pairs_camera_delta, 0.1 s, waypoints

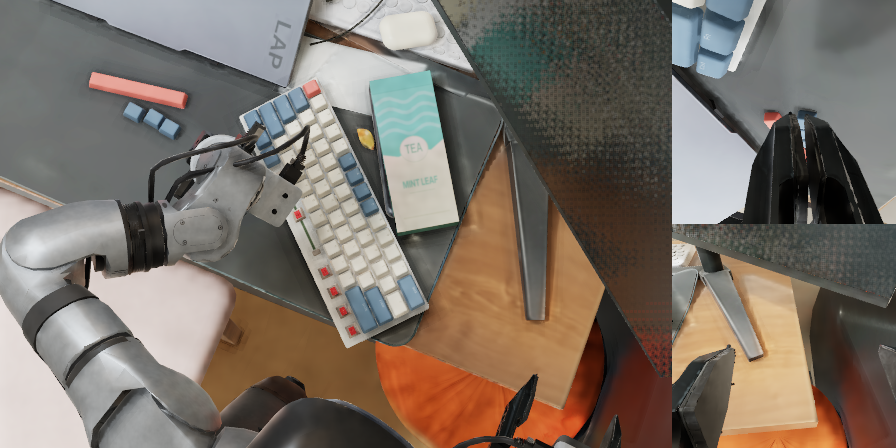R 230 177 853, 43 -77 47, 89 44 -8, 80. L -137 -82 969, -23 -24 94, -58 81 7, 4. Camera 978, 0 -23 -97

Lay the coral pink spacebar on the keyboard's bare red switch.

R: position x=+0 y=+0 z=+0 | L: position x=-6 y=-10 z=+1 rotation rx=-0.3 ry=+0.2 rz=-0.1 grip=+30
